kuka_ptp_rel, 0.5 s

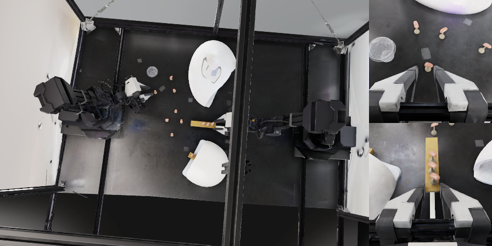R joints -1 15 51 1 -29 -2, 3 -32 38, 1 80 -60, 100 0 1, 23. L joints 31 -14 88 0 -35 0, 121 262 53, 40 -68 -62, -85 -52 2, 23. Camera -212 64 1488, 15 2 -99, 10 -100 -1

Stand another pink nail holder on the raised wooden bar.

R: GRIP(0.0)
L: PTP_REL {A1 0.00, A2 0.33, A3 0.10, A4 0.02, A5 -0.40, A6 0.01}
L: GRIP(24.6)
